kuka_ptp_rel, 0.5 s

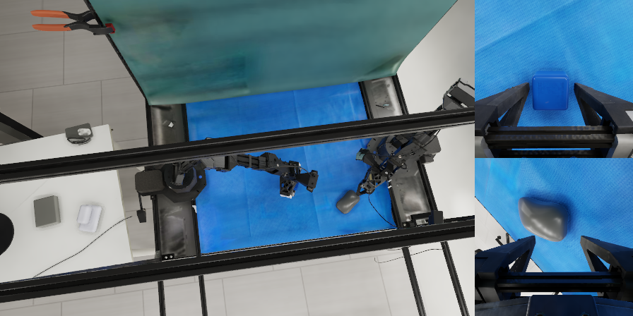R joints 41 -27 75 -5 10 97, -147 -286 61, -33 41 -85, 52 -67 -53, 55. L joints -8 25 13 -12 33 27, -87 -9 29, -16 -31 -94, -90 43 1, 56. Camera -309 268 1396, 26 -4 -96, -13 -99 0

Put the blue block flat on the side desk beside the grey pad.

R: PTP_REL {A1 0.38, A2 -0.09, A3 0.04, A4 -1.10, A5 0.00, A6 1.76}
R: GRIP(26.1)
L: PTP_REL {A1 0.00, A2 0.01, A3 0.00, A4 0.24, A5 0.01, A6 0.00}
L: GRIP(27.5)
